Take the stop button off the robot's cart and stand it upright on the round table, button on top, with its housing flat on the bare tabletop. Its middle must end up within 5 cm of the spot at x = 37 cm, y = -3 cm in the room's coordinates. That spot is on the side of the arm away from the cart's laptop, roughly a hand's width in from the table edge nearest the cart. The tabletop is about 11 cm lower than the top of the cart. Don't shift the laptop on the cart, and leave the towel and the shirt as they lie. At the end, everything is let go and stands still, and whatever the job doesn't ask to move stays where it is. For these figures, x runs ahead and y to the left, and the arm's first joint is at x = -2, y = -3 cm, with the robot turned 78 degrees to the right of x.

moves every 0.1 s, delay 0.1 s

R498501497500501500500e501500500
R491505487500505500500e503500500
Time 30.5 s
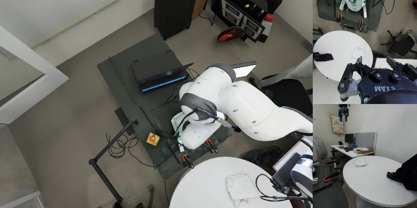C575 R635694218507599510573489567084e542624294

R480510472500512500500e506499501
R465517454500519501500e510498501
R448524438500527501500e513498500
R431532428500534502500e516497499
R413538424500540502500e518497498
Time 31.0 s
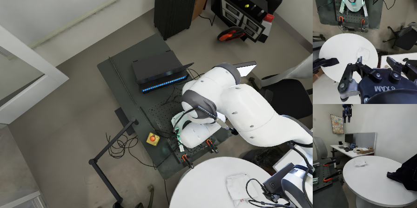C575 R625698206508599510584488553084e544623294

R395543427500544503500e520497498
R378547436501548503500e521497497
R410534459500535503500e514498498
R401537470500538503500e514498497
R388540481501543504500e514498497
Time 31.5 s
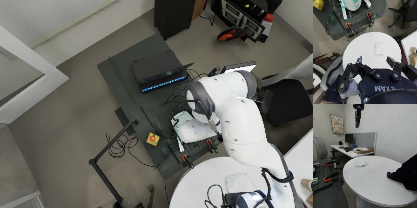C575 R586713182511599508599488504084e551622292

R362549492501552504500e516498495
R393539499501539503500e512499496
R389542515502541503500e512498495
R388544532502545503500e512498494
R374551552503553503500e513498493
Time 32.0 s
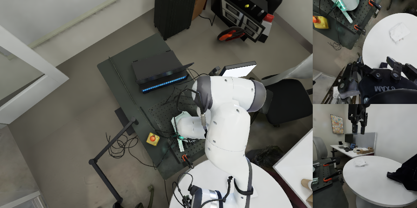C575 R544728181513599505587491452084e556621290

R406539545502539502500e510499495
R413540558503540502500e509499495
R422540569503543502500e508499495
R421545588504549502500e509499494
R428548601504551501500e509499495
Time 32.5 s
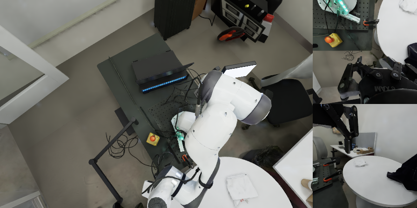C575 R506743203514599502548495412084e559621287

R444546605503550501500e508499495
R462542600503547501500e508500496
R478537591503543501500e507500497
R490531580502538500500e507500498
R497526567502533500500e506500498
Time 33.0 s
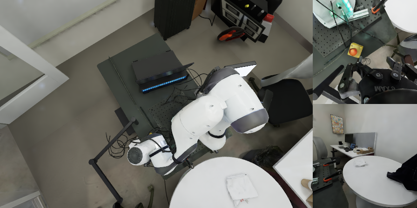C575 R488759241516599496490498401084e561620285

R501521555502528501500e505500498
R503517542502522501500e504500499
R503512528502515501500e503500500
R502507515501509501500e502500500
R500504507501505502500
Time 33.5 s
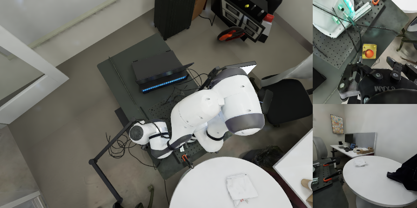C575 R489766259516598493461499408084e563620284

R499502504501503502500
R499502503501502502500
R499502503
R499502503
R499501503
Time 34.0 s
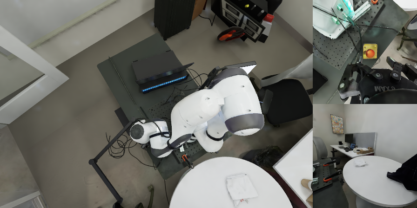C575 R489766259515599492459499409084e563620284

R500501503
hold
hold
hold
hold
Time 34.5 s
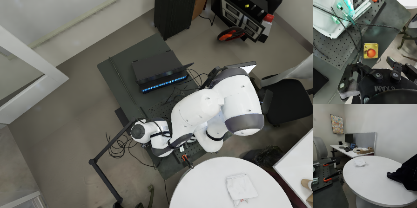C575 R489767260514599493458500409084e563620284

hold
R503506500
R506514502
R508525502
R509532502
R506528501
R505527499
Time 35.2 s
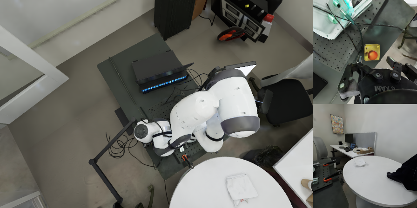C575 R491773261512599493457499410084e558620282

R502524498
R502523497
R501521498
R501519499
R501516500
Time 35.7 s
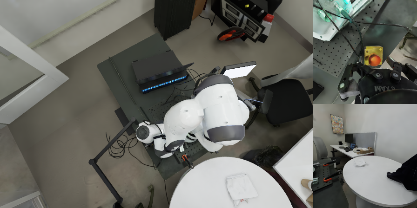C575 R492779260513599493456499410084e548620277

R500514500
R499513500
R498513500
R498511501
R497508501
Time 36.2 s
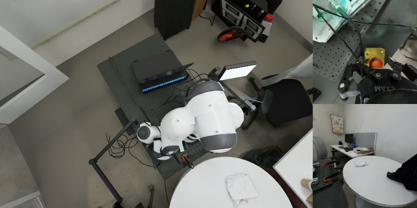C575 R494784259514599492456499410084e542620272

R496505502
R495503501
R495502500
R495501500
R496501500
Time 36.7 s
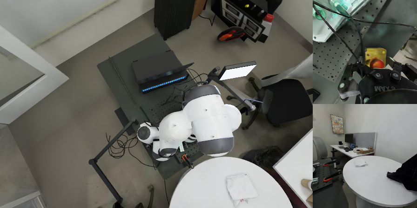C575 R494785260514599493457500410084e539621270

R497501500
hold
hold
hold
hold
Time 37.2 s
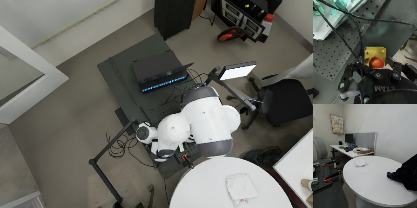C575 R492785260514599493458500409084e538621268

hold
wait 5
R501499500500500499460
R500499500500500499460
R500499500500500500460
R500498500500500500460
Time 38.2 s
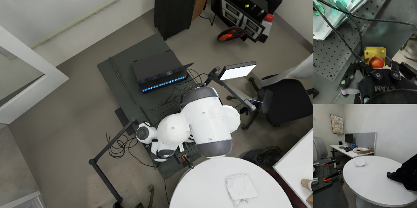C575 R492786260514599493458500409072e538621268

R500498500500500500460
R500498500500500500460
R500492500
R499487500
R498476498
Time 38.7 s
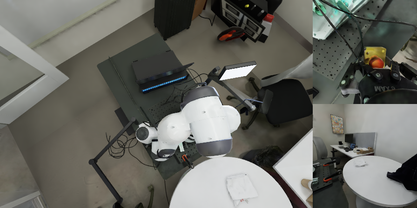C575 R493785260515599495459501409072e539621270

R498467495
R496455488498501501490
R495447483497501502490
R493447477498501503490
R491451474498501503490
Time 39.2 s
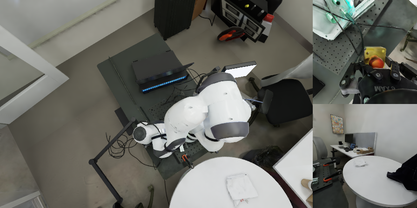C575 R492774259517598495459502409072e553620280

R494466480
R497481487
R499492493
R500497496
R500499497
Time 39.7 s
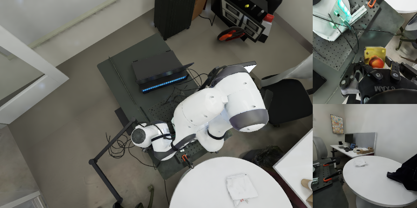C575 R490764254514599492459499409072e565621287

R500499497
R500499497
R499499498
hold
hold
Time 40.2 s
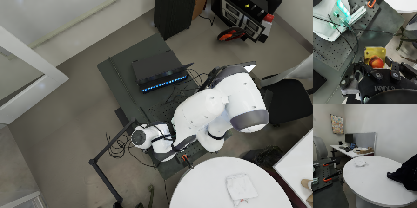C575 R490764253514599493459500409072e565621286

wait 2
R502499490500497500490
R504499481500494500490
R509498467500489500490
R512498456500486499490
R512499458499488499490
R515499456499487499490
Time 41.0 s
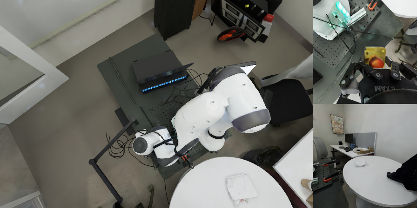C575 R492763246514599496469501405072e564621286

R517501456498487498490
R520501453499485498490
R516502464499489498490
R517503464499488498490
R520504463499488498490
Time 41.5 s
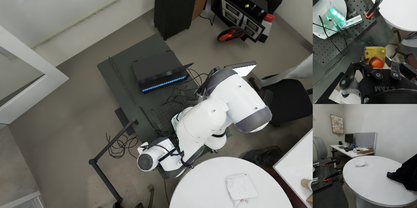C575 R498762231514599498486500401072e562620285

R524505457499485498490
R519505465499488498490
R521506465499487498490
R523507465499487498490
R528507460498485498490
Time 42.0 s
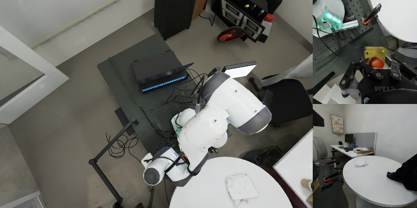C575 R506762219514599502502502400072e559620282

R522507467498487498490
R524508467498486498490
R526510467498485499490
R531511463498483499490
R525510470497487499490
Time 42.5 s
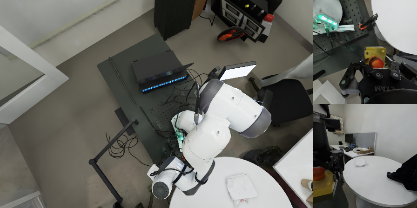C575 R515763209515599505517502402072e557619278

R527511470497487498490
R529512470497486498490
R534513467497483498490
R527512473498487499490
R530514474498486499490
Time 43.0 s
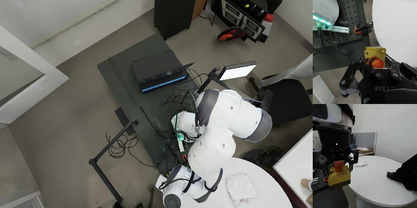C575 R526765199514599507534502406072e555619272

R532515474498486499490
R538516472497484498490
R531514477497487498490
R532516478498486498490
R534517479498485498490
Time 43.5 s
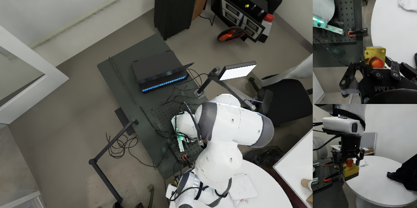C575 R538767192513599510549502413072e555619265

R539519477498484498490
R532517481498487498490
R534519483498487498490
R535521484498486498490
R540523483497484498490
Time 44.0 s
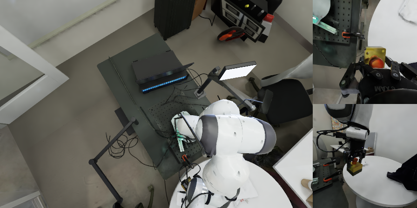C575 R550771186511599512563503422072e556620257

R533521486498487498490
R534523487498486498490
R535525488498486498490
R540528488498484498490
R532525490498487498490
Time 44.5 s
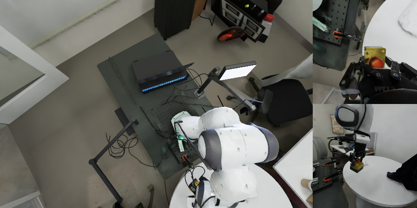C575 R563776183509599513575502434072e558622249

R532528492498486498490
R531532492498485498490
R534536493499483498490
R526531494499486499490
R524536495499489499490
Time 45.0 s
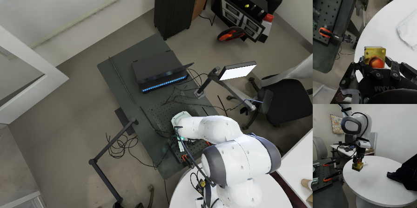C575 R578785181508599515585501448072e561627237

R522540495498492499490
R524546496498493499490
R519538497498495500490
R516542498
R512546497
